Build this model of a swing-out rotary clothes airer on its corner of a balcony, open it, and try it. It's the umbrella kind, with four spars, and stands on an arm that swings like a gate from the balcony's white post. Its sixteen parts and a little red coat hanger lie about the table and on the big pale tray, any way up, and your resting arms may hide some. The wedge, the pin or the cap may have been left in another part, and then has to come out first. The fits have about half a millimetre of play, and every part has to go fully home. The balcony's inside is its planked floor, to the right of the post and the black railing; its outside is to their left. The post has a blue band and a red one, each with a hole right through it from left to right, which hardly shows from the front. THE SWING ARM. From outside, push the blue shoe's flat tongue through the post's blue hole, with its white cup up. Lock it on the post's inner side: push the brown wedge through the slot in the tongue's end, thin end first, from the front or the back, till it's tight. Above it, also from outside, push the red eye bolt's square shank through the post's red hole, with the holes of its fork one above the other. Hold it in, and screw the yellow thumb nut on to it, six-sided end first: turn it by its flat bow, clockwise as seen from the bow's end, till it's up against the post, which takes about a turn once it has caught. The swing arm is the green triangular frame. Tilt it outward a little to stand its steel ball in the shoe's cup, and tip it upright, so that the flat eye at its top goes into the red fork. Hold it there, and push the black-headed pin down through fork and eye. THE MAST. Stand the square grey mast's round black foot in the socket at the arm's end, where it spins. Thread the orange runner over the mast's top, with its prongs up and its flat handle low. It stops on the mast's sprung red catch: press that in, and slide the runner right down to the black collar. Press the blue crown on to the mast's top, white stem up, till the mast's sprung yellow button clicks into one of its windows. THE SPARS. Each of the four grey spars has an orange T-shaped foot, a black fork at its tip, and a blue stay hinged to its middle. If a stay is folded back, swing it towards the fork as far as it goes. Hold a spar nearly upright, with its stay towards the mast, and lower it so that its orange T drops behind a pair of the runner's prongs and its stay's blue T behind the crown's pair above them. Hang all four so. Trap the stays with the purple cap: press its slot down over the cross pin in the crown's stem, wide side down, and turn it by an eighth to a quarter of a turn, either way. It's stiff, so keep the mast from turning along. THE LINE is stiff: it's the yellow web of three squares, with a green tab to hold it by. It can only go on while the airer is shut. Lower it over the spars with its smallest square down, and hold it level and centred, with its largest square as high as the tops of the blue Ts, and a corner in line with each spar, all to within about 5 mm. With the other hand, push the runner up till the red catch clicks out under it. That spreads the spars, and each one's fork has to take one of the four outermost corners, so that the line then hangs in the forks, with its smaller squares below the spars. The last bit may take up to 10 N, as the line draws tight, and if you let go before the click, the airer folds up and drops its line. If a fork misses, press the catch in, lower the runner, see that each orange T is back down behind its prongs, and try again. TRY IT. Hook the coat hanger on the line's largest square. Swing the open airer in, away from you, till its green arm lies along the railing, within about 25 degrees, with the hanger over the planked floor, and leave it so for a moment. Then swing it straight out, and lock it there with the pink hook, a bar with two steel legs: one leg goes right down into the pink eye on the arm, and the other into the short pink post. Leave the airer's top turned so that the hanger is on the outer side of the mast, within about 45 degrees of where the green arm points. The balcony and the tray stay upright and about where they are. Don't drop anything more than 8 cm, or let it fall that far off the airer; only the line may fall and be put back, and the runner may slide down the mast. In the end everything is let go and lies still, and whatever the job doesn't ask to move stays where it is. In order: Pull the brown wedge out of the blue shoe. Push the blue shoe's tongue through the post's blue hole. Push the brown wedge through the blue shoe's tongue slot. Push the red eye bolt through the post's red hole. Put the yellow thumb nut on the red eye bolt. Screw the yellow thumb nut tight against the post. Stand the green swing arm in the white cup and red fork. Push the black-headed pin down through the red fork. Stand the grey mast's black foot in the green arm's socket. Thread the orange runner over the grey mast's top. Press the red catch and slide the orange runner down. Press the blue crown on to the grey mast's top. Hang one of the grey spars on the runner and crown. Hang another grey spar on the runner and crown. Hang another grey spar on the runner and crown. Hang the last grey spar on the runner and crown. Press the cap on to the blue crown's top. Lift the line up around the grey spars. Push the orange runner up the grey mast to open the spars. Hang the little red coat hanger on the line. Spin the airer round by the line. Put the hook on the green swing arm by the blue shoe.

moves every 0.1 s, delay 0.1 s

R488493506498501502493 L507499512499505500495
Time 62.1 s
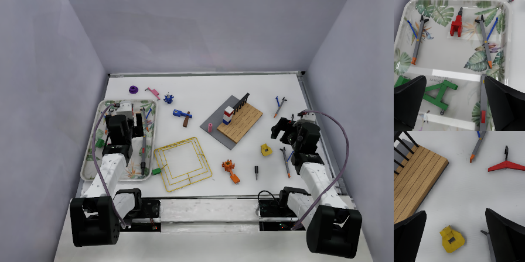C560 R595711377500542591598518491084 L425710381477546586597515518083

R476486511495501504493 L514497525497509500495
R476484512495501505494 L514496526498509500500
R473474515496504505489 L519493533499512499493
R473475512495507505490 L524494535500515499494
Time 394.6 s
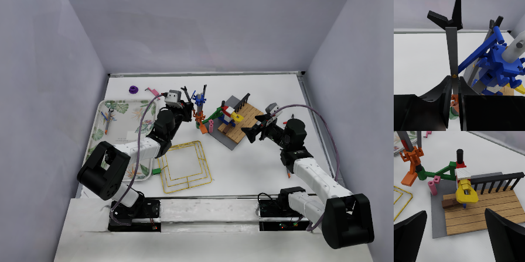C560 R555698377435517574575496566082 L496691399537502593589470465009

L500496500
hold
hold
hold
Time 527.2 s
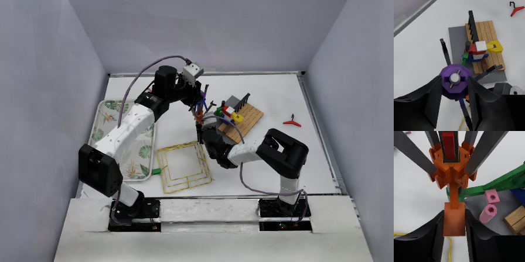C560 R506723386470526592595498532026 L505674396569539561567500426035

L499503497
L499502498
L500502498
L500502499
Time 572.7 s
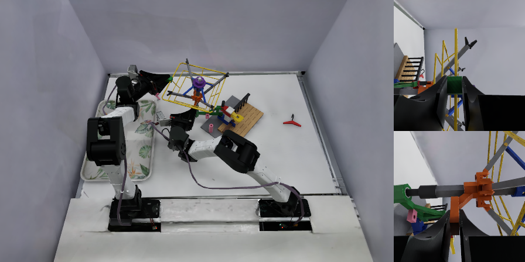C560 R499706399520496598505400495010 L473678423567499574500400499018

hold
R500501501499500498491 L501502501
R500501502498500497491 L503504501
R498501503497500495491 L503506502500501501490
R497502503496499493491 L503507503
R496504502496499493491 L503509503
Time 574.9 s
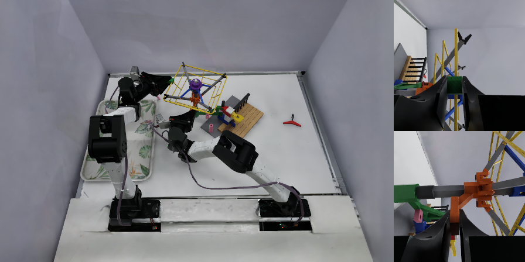C560 R497710400518498598498400499010 L474682424567500574501400500018

L500498500
hold
hold
hold
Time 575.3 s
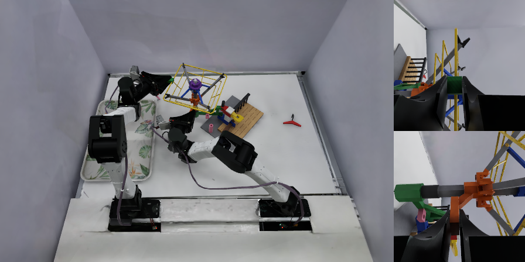C560 R497711400518499598497400499010 L474681424567500574501400499018

R501499500500500501514
hold
hold
R500498500499500500492
R500498500499500499491
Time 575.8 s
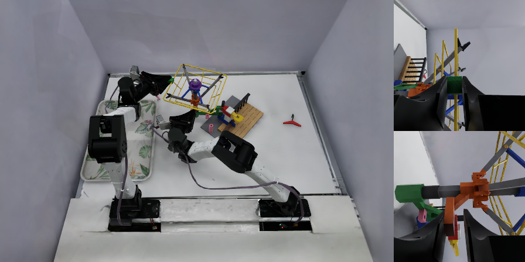C560 R497712400518499598498400499022 L474681424567500574501400499018

R500498500500500499493
R500495500
R500495500
R500495500
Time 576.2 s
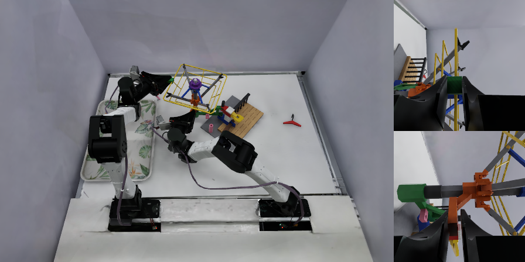C560 R497712400518500598497400500015 L474681424567500574501400499018

R500495500
R501495500
R500496499
R501496500
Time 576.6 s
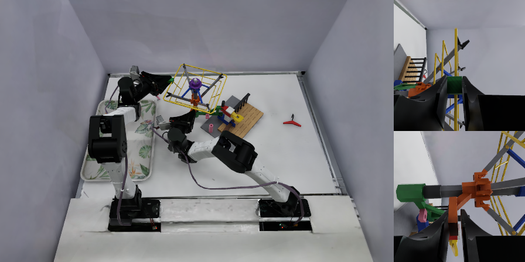C560 R497712400518499598496400500015 L474681424567500574501400499018

R501497500
R500497500
R500498499
hold
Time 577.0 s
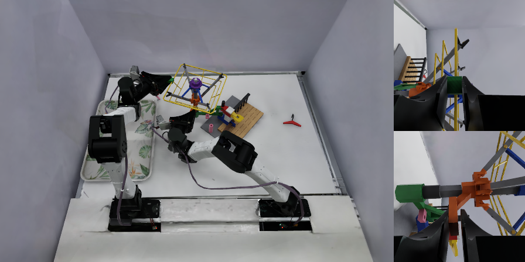C560 R497712400518499598497400500015 L474681424567500574501400499018

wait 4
L499498501
L498495502
L498493503498500500490
L498492503
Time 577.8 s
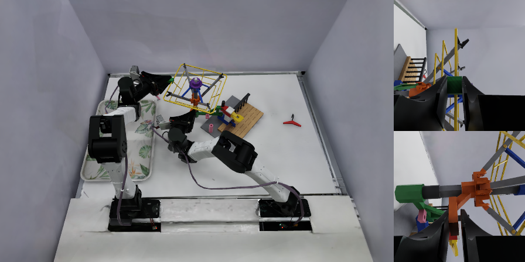C560 R497712400518499598497400499015 L474681424567500574501400499018

L498492502497501501490
L498493501496501501490
L498493500497501501490
L498494499
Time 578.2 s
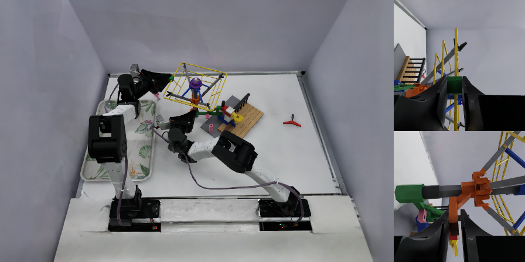C560 R497712400518499598497400499015 L474680426567502574501400502018

L498494497
L498494497
L498493497
L498492497
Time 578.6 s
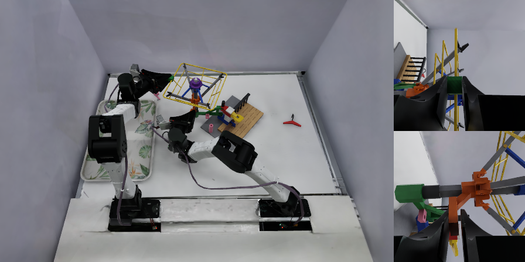C560 R497712400518499598497400499015 L474680426568504574501400505018

L498492498
L498494499
L499497500
hold
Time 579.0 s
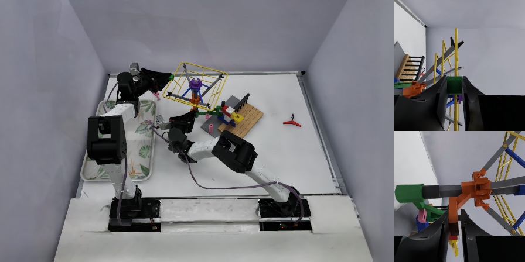C560 R498712400518499598497400499015 L474678425568503573501400503018

L500503500
L499502500
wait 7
R501497500
R501494500
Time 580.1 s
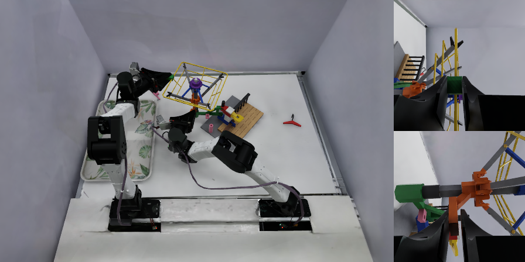C560 R498712400518499598497400499015 L474678425568503573502400503018

R501492500
R500491500
R500490500
R499487500
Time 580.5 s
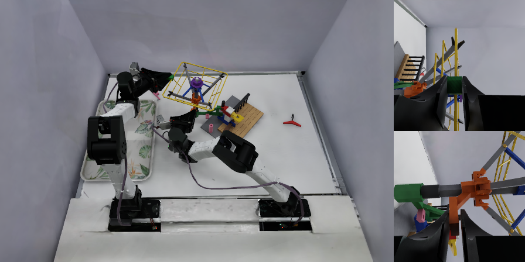C560 R498711400518499598497400499015 L474678425568503573502400503018

R499488500
R499488501
R499489501
R499489501
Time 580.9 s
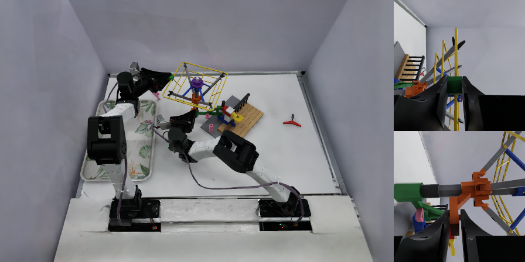C560 R498710400518499598496400500015 L474678425568503573502400503018

R499489500
R499489500
R499490501
R499491501
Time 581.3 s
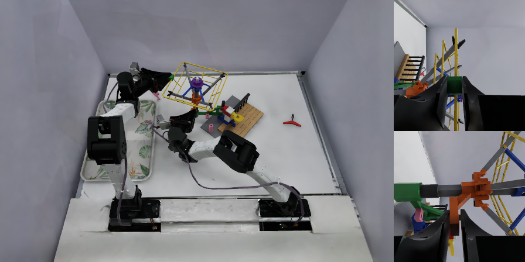C560 R498709400518499598496400500015 L474678425568503573502400503018

R499496501
hold
R499503500
R499503500
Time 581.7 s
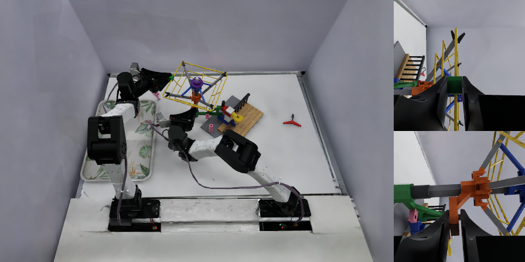C560 R498707400519499598498400499015 L474678425568503573502400503018

R499503500
R499503501
R499503501
R499503501
R499503500
R499503500
R499503500
R499503501 L502498499500499501490
R499502501 L503497498499498501490
R500500500 L503497498
R501497500 L501496498
R501495499 L500496499
R502492500
R501490499
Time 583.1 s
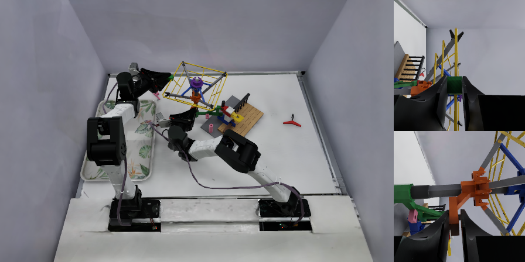C560 R498707400519499598498400499015 L474678424568504574502400503018

R501490499
R501490499
R502490500
R502490500
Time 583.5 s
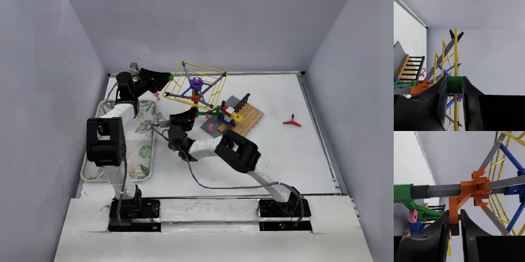C560 R498707400519499598498400499015 L473677424567504574502400504018

R501490499 L502501500
R501490499 L502501500
R501491499 L502501500
R502492500 L502501500
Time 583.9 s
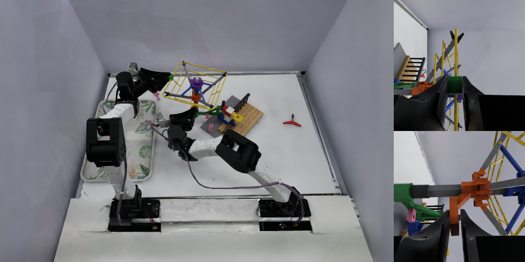C560 R498706400519499598496400500015 L473677425566505575503400504018

R501496500 L502500500
R501503500
R500507499
R500507499
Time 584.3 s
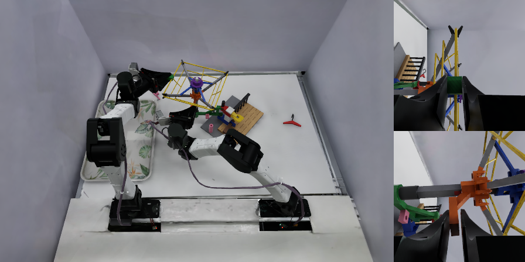C560 R498703400519499598498400499015 L474677424567505574503400504018

R500507499
R501507500
R501507500
R501507500
R500506500
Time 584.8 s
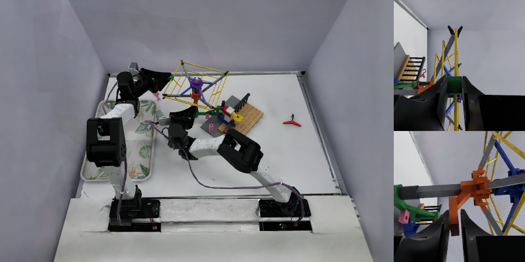C560 R498703400518498598498400499015 L474677424567505574503400504018

R500506500
R500506500
R500501500
R500496499500500500500
R500494499
R501493500
R501493500
R501493500
R500493499
R501493500
R501493500
R501493500
R500493500
R500494500
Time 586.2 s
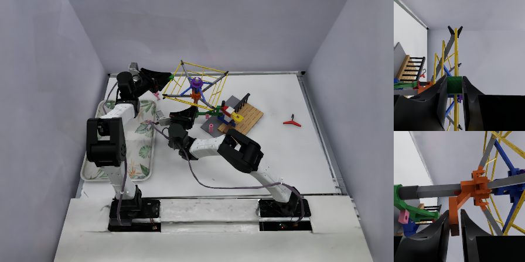C560 R498703400518499598498400499015 L474677424567505574503400504018

R500494500
R500494500
R500494500
R500495500
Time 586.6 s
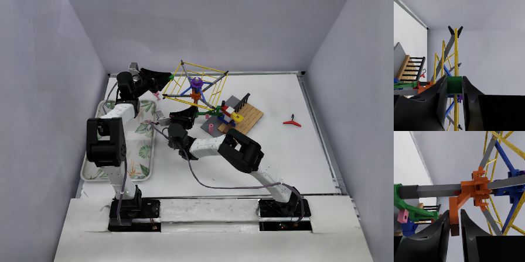C560 R498703400518499598497400500015 L474677424567505574503400504018

R500495500
R500495500
R500495500
R500495500
R500496500
R500496500
R500497500
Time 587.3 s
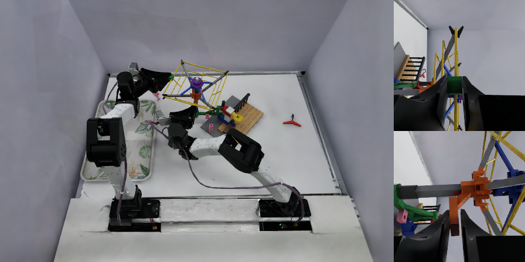C560 R499702400518499598497400499015 L474677424567505574502400504018

R500498500
hold
hold
hold
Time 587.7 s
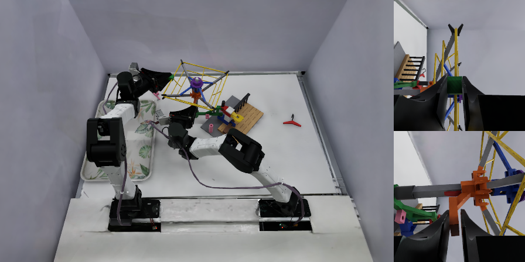C560 R499701400518499598498400499015 L474677424567505574502400504018

hold
hold
R500504500500500500505 L498502501501500500490
R501505500500501500505 L497503501502501498490
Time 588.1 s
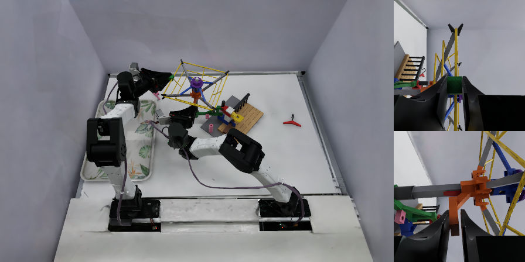C560 R499701400518498598499400499015 L474677424567505574502400504018

R501508500499501500509 L496504502503502498490
R501512500499500499506 L496505502503502497490
R498513492 L497505501502502498490
R496513483 L497504500
